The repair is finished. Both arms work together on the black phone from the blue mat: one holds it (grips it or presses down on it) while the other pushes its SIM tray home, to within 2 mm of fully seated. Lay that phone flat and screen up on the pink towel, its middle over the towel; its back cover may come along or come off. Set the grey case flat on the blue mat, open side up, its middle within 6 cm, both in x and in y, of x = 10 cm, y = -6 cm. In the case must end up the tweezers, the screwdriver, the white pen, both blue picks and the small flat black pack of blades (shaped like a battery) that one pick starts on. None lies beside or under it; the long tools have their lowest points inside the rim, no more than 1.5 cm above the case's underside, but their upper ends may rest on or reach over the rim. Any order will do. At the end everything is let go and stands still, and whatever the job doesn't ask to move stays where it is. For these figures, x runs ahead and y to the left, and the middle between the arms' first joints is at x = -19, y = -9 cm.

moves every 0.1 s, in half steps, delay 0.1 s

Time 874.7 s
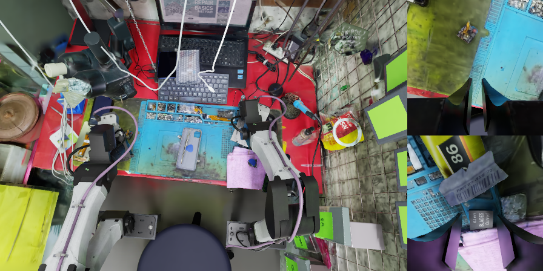C573 R540715311516593532592498460049 L429701300493577563597491522013

R502512494496502499474 L454516479493506494500
R500512494496500501484 L431514479494500492500
R498508491496500501491 L454512485495504495500
R498506491496500501491 L460504493498506493500
R498506493496500501491 L454494502500506494500
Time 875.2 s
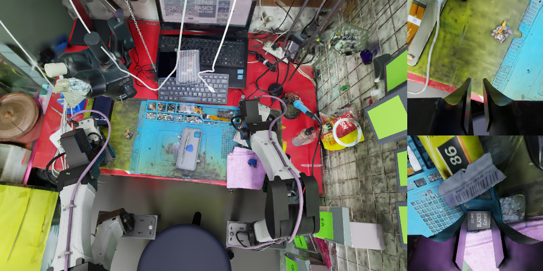C573 R541715311517593532591497460033 L418703297492580560595489528017

R498506491 L432486506500500492500
R498506493 L453488505502504494500
R498508491 L459488507502506494500
R498506491 L454488508500504494500
R498506493 L433484510500498492500
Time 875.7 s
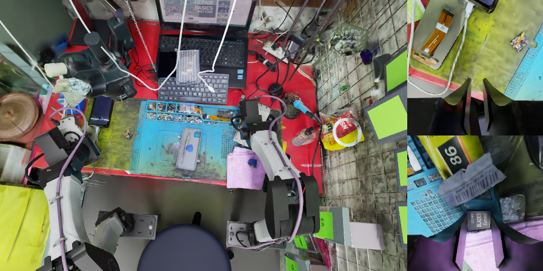C573 R541715311517593532591497460033 L404700298489580559593487535017

R498506493 L452488507502500494500
R499496496 L458486509502502494500
R501484498 L455482512500502492500
R502472501 L435478517499496489500
R501472502 L455486512500498492500
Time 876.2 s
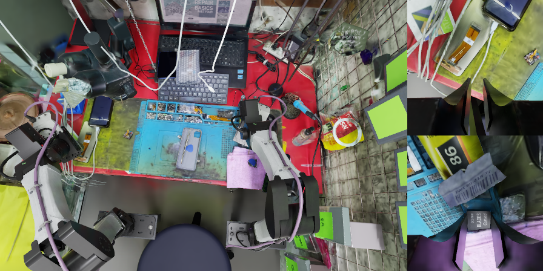C573 R541715311517593531591497459033 L389695300486581557589485543017

R502458507 L463488514498500491500
R500446515 L460488518499498489500
R500432521 L439482526499494489500
R501442519506498502490 L458490517498496491500
R501456513 L462498523499494489505
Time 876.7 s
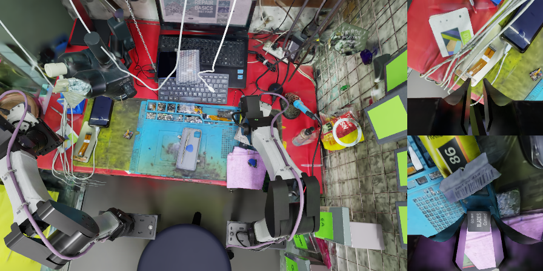C573 R541711312518594529591496459033 L376690305483581556586484549017

R500466508 L461504528497492487505
R497466510506498502490 L442504542497486487500
R496466513508498502490 L440514550497482487500
R498466514508498502490 L446524553496480486500
R498468514508498502490 L449530556496478486500
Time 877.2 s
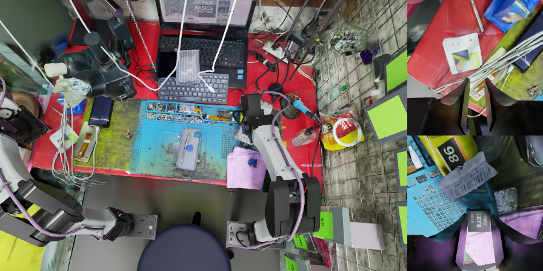C573 R542710312518594528591495459033 L365689315482582554581481555021

R497474510508498502490 L469528537495484488500
R498480506506498502490 L477534539494484490500
R498486501 L480540548494484490500
R499490502 L473546567494482490500
R499496502 L486544550494488490500
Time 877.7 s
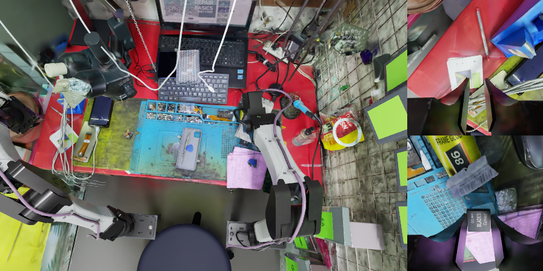C573 R541707313517594530591497458033 L357693326480583552574478564021

L488548549494486490500
L485546552494484492500
L476550570496482493500
L488548551496488493500
L494556538494488492500
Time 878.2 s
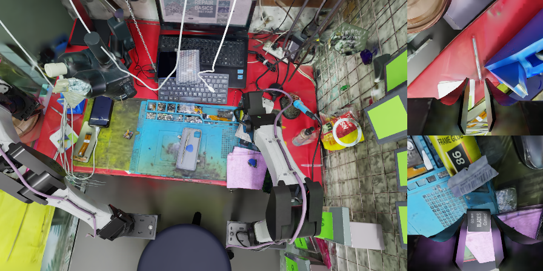C573 R541707313517594530591497459033 L352699338478584550568476570021

L491554531494488492500
L485552537495490495500
L490552535494492492500
L500548523494494492500
L503546513493496494500
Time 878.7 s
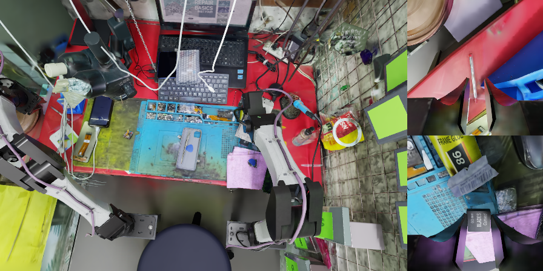C573 R541707313517594530591497459033 L348705345477585548563475574021

L505544505493498494500
L502544507495498495500
L500544506495500495500
L500544506495500496500
L498544508
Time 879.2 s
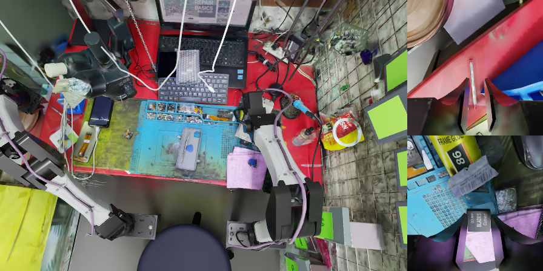C573 R541707313517594530591497459033 L347708345477586546562476575021

L498542508
L498536508
L498530506
L500524506
L500524506
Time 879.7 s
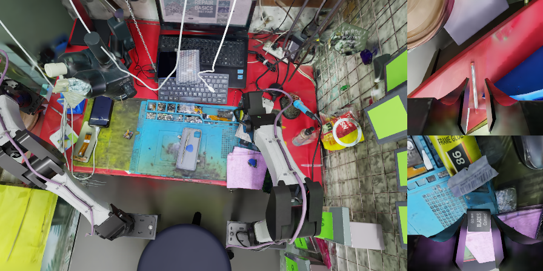C573 R541707313517594530591497459033 L347711345478586545561476575021

L500524506
L500524506
L500522506
L498516506
L498506506
L500500506
L501498504
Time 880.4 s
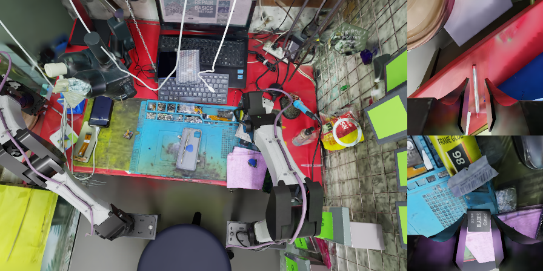C573 R541707313517594530591497459033 L347714346478587545561476575021

hold
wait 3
R475500493500496500490 L501512496
R448500485500492500490 L502522494
R425500477500490500490 L504530493
R410500473500490500490 L507536490
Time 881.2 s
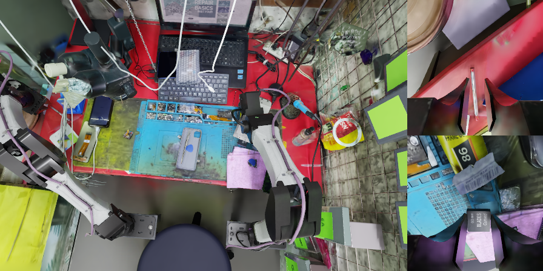C573 R535706312515594531593498464033 L347715347478586546562476575021

R418502473501494498490 L507532491
R425502473499498498490 L504526493
R427502471499500496490 L504528493
R425502473501500496490 L507528491
R422502476501500496490 L507522491
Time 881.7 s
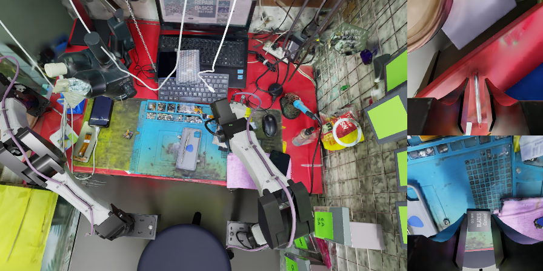C573 R517706306510594532597498474033 L347720346478586546562476575021

R420502482501500496490 L507518491
R423500487501500496490 L510518488
R420504490501498496490 L510518486
R418508487501498496490 L510518486495500495500
R419510486500498494490 L510518486495500495500
